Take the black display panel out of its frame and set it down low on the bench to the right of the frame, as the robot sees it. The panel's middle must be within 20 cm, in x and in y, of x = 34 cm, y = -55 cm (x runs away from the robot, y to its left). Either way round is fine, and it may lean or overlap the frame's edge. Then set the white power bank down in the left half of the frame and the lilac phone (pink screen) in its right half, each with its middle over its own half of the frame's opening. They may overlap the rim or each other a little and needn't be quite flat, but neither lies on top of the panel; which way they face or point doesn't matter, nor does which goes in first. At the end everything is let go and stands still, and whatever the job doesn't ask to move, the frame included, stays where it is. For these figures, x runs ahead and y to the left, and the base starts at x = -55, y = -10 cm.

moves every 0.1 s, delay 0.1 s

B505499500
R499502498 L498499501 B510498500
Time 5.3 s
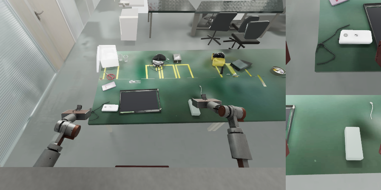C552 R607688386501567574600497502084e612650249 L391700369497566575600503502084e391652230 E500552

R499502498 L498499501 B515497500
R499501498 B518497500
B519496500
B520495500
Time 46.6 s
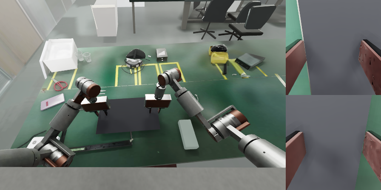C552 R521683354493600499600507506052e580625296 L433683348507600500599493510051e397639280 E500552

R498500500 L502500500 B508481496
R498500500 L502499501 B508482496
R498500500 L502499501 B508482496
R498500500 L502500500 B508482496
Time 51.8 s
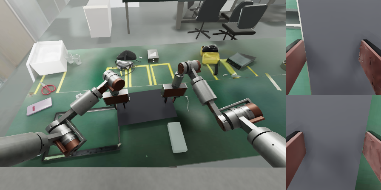C552 R550683375494600498599507514052e591618305 L463684362506600501598494518051e411625298 E500552

R511500501e502506495 L515500502e501493507
R511501501 L516499502e500491509
R512501501 L515499502
R508500500 L512500501
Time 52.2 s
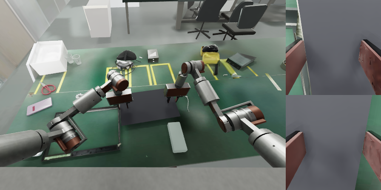C552 R556683376494600498599507514052e593619304 L469684363506600501598494518051e413622301 E500552

R508500500 L512499501
R509500501 L513499501e501492507
R510500501 L513500501e499491509
R508500501 L512499502
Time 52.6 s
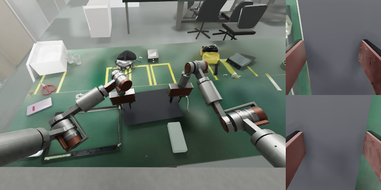C552 R560683376494600498599507514052e596619304 L473684363506600501598494518051e415620302 E500552

R507500501 L511499501
R507501500e501504496 L510499501
R505501500e499504496 L508500501e499494506
R501503499 L505502501e495495506
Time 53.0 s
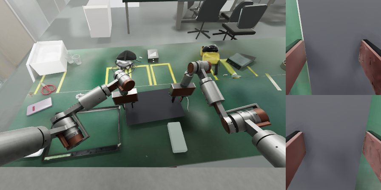C552 R563683377494600498599507515052e597620303 L476684363506600501598494518051e416618304 E500552

R498505500 L502504501
R498505500 L502505500
R499505499 L502505500
R498504500 L502504500
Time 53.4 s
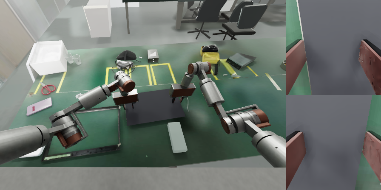C552 R564685377494600498599507514052e597620303 L477686363506600501598494518051e415617305 E500552

R498502500 L503502500
R499502500 L502502500
R499503500 L502502500e496499502
R498503500 L502502500e496498502
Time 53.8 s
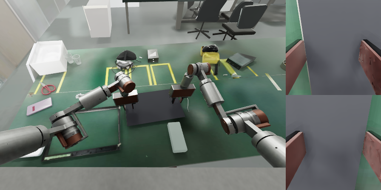C552 R564686377494600498599507514052e596621302 L477688363506600501598494518051e415617305 E500552

R498503499 L502502501
R498503499e495504496 L502502500
R498503500e495503497 L502502500
R498503500 L502502500
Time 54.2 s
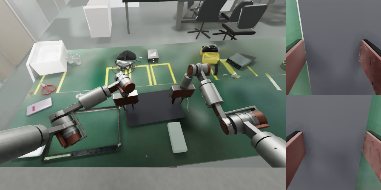C552 R564687377494600498599507515052e596621302 L477689363506600501598494518051e415617305 E500552

R498502500 L502502500
R499502500 L502502500
R499502500 L502502500
R498502500 L502502500
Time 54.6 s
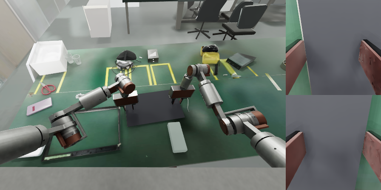C552 R564688377494600498599507514052e595621302 L477690363507600501598493518051e415617305 E500552

R498502499 L502502500
R498502499 L502501500
R498502500 L502501501
R499502500 L502501501
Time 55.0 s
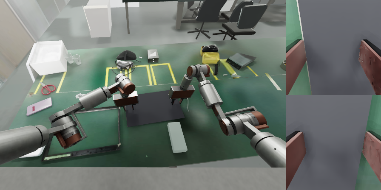C552 R564689377493600498599507514052e595622302 L477691363506600501598494518051e415617305 E500552

R499502500 L503500500
R498501500 L502500500
R498500500 L502500500
L502500500
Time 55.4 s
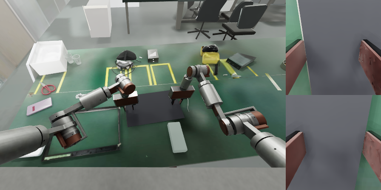C552 R564690377494600498599507514052e595622302 L477691363506600501598494518051e415617305 E500552

L502500500
L502500500
L502499501
L502499501
L502500500
R498500499500500501522 L502500500500500499523
R498500500500500501522 L502500500500500499523
R500500500500500500507 L501500500500500500507
hold
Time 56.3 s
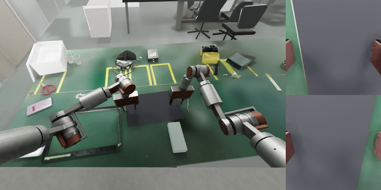C552 R562689376492600498599508515074e595622301 L478690364508600501598492518074e415617305 E500552

hold
hold
R500491500 L500491500
R500481500 L500480500
R500468500500500500460 L500467500500500500510
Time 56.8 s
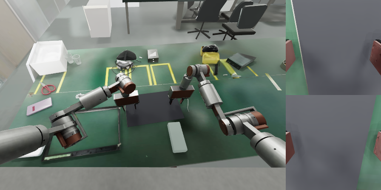C552 R562687376492600498598508516074e595621302 L479687363508600501598492518074e415616305 E500552

R500458500500500500460 L500458500500500500510
R501455500501500500479 L500456501
R500455501501500500495 L500456501
R500456501 L500455501
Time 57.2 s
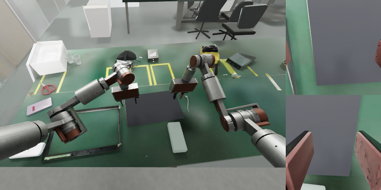C552 R562669376492600498598508516037e595618305 L479670363508600501598492518083e414612309 E500552

R500455501 L500455501
R500475500e494491506 L501475500
R500494501e494499500 L501494500e497496504
L500500500e496498502
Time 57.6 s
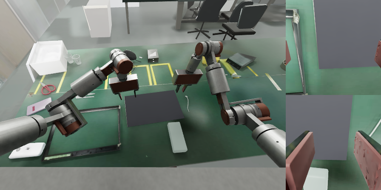C552 R562655377492600499599508515036e595613309 L479656363508600501598492517083e415606312 E500552

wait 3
B501504505
B501509509
B501513513
B501517514
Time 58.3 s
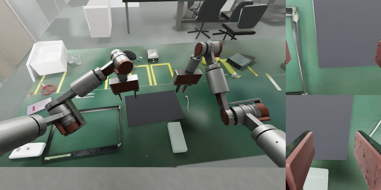C552 R562655377492600499599508515036e594613309 L479655363508600501598492517083e414606313 E500552

B501519516
B501520516
B501520516
B501521517
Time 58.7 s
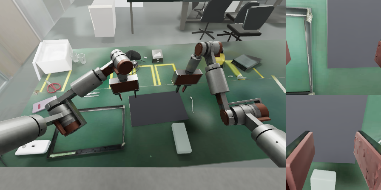C552 R562655377492600499599508515036e594613309 L479655363508600501598492518083e414606313 E500552

B501521517
B501520517
B501520517
B501520517
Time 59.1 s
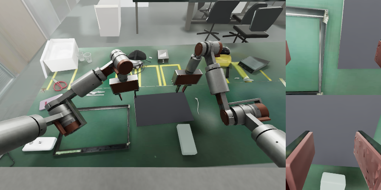C552 R562655377492600499599508515036e594613309 L479655363508600501598492517083e414606313 E500552

B501520517
B501520516
B501520516
B500520516
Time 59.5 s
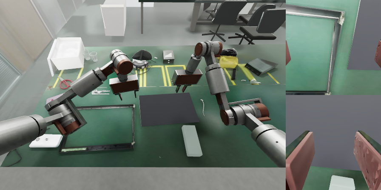C552 R562655377492600499599508515036e594613309 L479655363508600501598492517083e414606313 E500552

B500520517
B500520517
B500520517
B500520517
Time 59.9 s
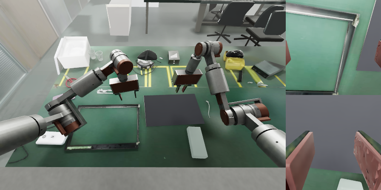C552 R562655377492600499599508515036e594613309 L479655363508600501598492517083e414606313 E500552

B500520517
B499520517
B499520517
B499521517
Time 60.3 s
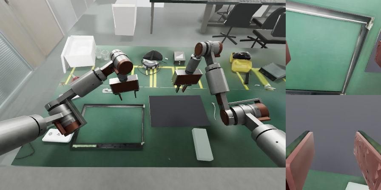C552 R562655377492600499599508515036e594613309 L479655363508600501598492517083e414606313 E500552

B498521516
B498521516
B498520516
B498520517
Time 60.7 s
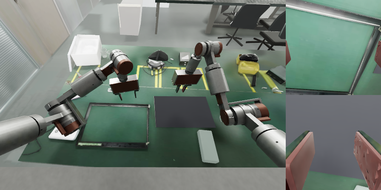C552 R562655377492600499599508515036e594613309 L479655363508600501598492517083e414606313 E500552

B498520517
B498520517
B498520516
B498520517
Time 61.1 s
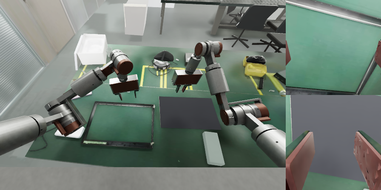C552 R562655377492600499599508515036e594613309 L479655363508600501598492517083e414606313 E500552

B498520517
B498521517
B498521517
B498521517
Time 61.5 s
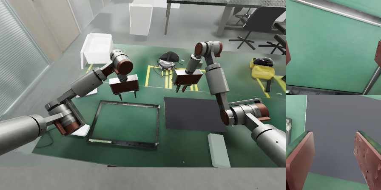C552 R562655377492600499599508515036e595613309 L479655363508600501598492517083e414606313 E500552

B498520516
B498520516
B499520516
B499520517
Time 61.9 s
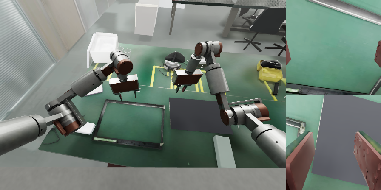C552 R562655377492600499599508515036e594613309 L479655363508600501598492517083e414606313 E500552

B499520517
B498521517
B498521517
B498521517
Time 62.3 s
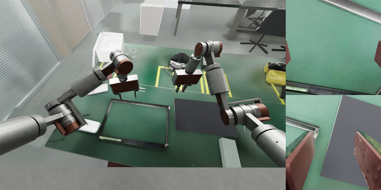C552 R562655377492600499599508515036e594613309 L479655363508600501598492517083e414606313 E500552

B498520517
B498520516
B499515512
B499510508
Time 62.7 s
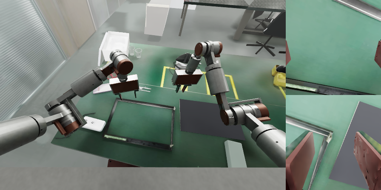C552 R562655377492600499599508515036e595613308 L479655363508600501598492517083e415606313 E500552

B499506504
hold
hold
hold
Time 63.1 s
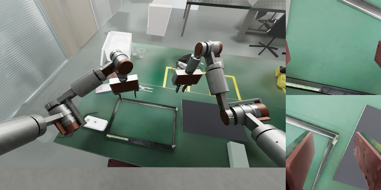C552 R562655377492600499599508515036e594613309 L479655363508600501598492518083e414606313 E500552

hold
L499501500e499502499
L497502500501503500500e496503499
L494503499501506500500e493504499
L490504498501508500500e491505498
L487505498501510500500e488506498
L484507497501513501500e486506497
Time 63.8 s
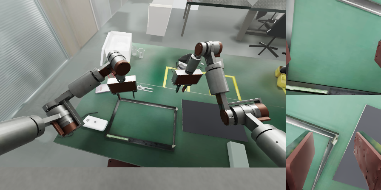C552 R562655377492600499599508515036e594613309 L476656364508600502599491507083e411607312 E500552

L482508496501515501500e484507497
L480508496501517501500e482508496
L478508495501519501500e480509495
L476508493501520501500e477509493
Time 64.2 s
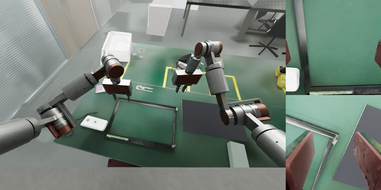C552 R562655377492600499599508515036e594613309 L467660362508600502597493478083e402611310 E500552

L475509492502521501500e475510492
L474509491502522501500e474510491
L473509489501523501500e474509491
L472508488501524501500e474508490
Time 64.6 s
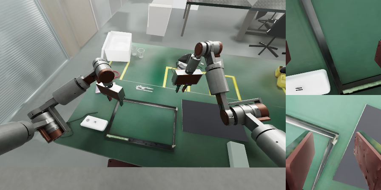C552 R562655377492600499599508515036e594613309 L457662358507600502586495449083e393614307 E500552

L471508487501525502500e473507490
L472508486501525502500e474506489
L473507486501525502500e474506488
L473506485501524502500e474505488
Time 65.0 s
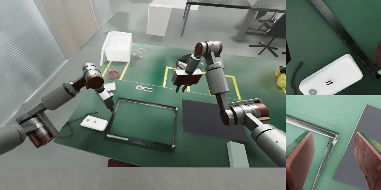C552 R562655377492600499599508515036e594613309 L444666352505600502556499417083e381617302 E500552

L474505484501524501500e474504488
L475505484500524501500e475503488
L476505484500523502500e477502489
L477504484500521502500e478501489
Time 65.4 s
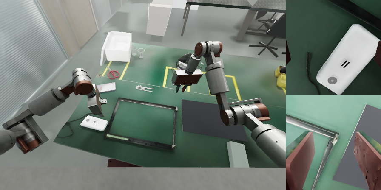C552 R562655377492600499599508515036e594613309 L434668345504600501521500402083e370618297 E500552

L479503485500520502500e480501489
L481502486500519501500e482501490
L483502487500517501500e483500490
L486502488500514501500e486500492
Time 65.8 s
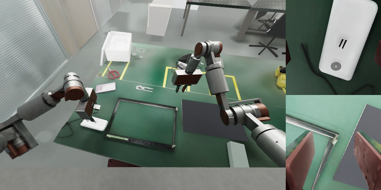C552 R562655377492600499599508515036e594613309 L426668339502600501494501400083e363618294 E500552

L488501490500512501500e489499493
L490501492499510501500e491499495
L493501494499507501500e494499497
L496500497500504500500e496500498
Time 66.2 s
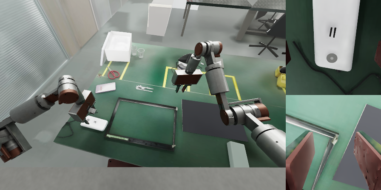C552 R562655377492600499599508515036e594613309 L422669335500600500476500403083e358618291 E500552

Le498501498
hold
hold
hold
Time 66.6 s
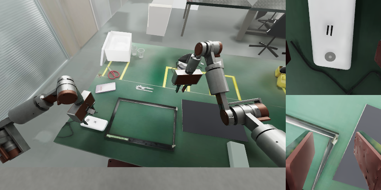C552 R562655377492600499599508515036e594613309 L421669335501600500474500403083e358619289 E500552

hold
L503514501e508513492
L507541502500499500500e523535477
L507546498e525537472
L504524496e512519485
L501505498
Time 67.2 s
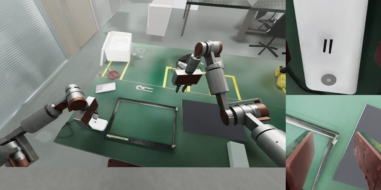C552 R562655377492600499599508515036e594613309 L423682334500600499475499403083e365629283 E500552

hold
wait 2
L500504502
L501507504
L501507502
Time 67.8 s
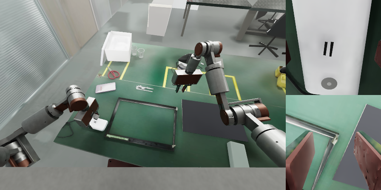C552 R562655377492600499599508515036e594613309 L423684335501600499475499403083e365629282 E500552

L500507500
L500507500
L500507500
L500507500
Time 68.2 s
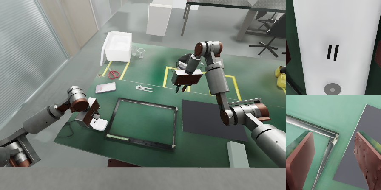C552 R562655377492600499599508515036e594613309 L423686336501600500475500403083e365630281 E500552

L500507500
L500507500
L500507500
L500505500500499500493
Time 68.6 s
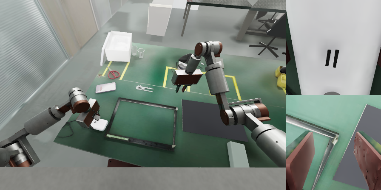C552 R562655377492600499599508515036e594613309 L423689335501600500475500403084e365630280 E500552

L500502500500499500493
L500500500500500500485
L500500500500500500485
L500500501500500500485
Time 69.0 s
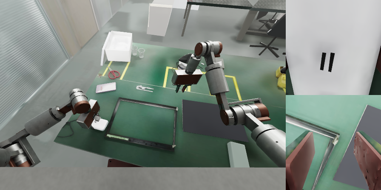C552 R562655377492600499599508515036e594613309 L423690335501600499476499403076e366631280 E500552

L500500501500500500493
L500501500500500500493
L500496500500500500493
L500490500
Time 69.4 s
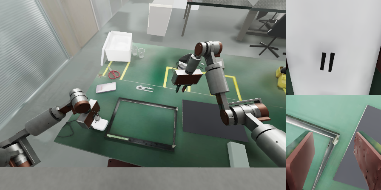C552 R562655377492600499599508515036e594613309 L423690335500600499476499403076e366631281 E500552

L499481499
L500474500
L500472501
L500472500
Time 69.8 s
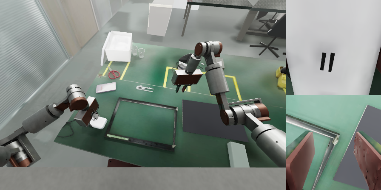C552 R562655377492600499599508515036e594613309 L423681335500600499476499403076e366629283 E500552

L500484500
L500496501
hold
hold
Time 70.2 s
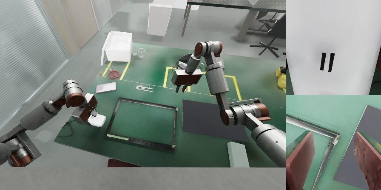C552 R562655377492600499599508515036e594613309 L423676335500600499476499403076e366627285 E500552

L502501500e501501500
L506503502500496500490e506502501
L512504504500490500490e512504503
L518506506500486500490e517505505
L523508507500484499490e522505506
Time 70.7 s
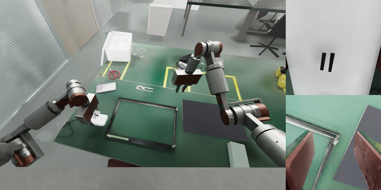C552 R562655377492600499599508515036e594613309 L427677336501600499486499401076e370628286 E500552

L528508508500481499490e526506506
L532508509499478500490e531505508
L535508508499477500490e534504508
L538507508500477499490e535504507
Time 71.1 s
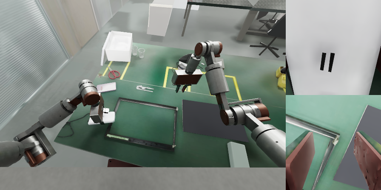C552 R562655377492600499599508515036e594613309 L439680340501600498519498402076e382630289 E500552

L539506507500476500490e536502506
L539505506500476500490e538500506
L540503505500477500490e537499505
L538502504500478500490e536498505
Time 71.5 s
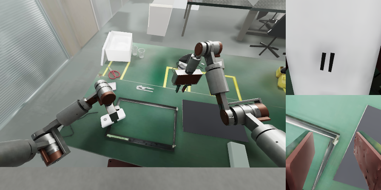C552 R562655377492600499599508515036e594613309 L457683343501600498558498419076e399631292 E500552

L535500503500480500490e533497504
L532500502500482501490e530496503
L528499501500485501490e526496503
L523498500500488500490e521496501
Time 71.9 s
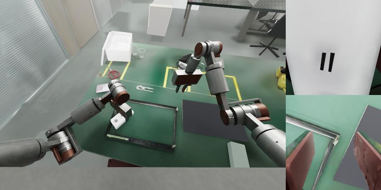C552 R562655377492600499599508515036e594613309 L471683344500600498579499438076e411629293 E500552

L517499501501491500490e515498501
L510499500501495500490e508498501
L503500500e503499500
hold
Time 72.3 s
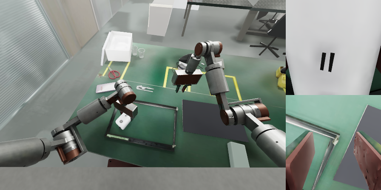C552 R562655377492600499599508515036e594613309 L476683344500600499584499445076e416629293 E500552

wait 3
L501503500
L501505500
L500506500
L499505500
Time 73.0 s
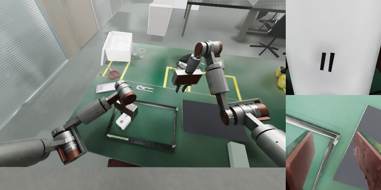C552 R562655377492600499599508515036e594613309 L476685344501600499584499446076e416629293 E500552

L499504500
L500504500e495498504
L500505500e495497504
L499504501
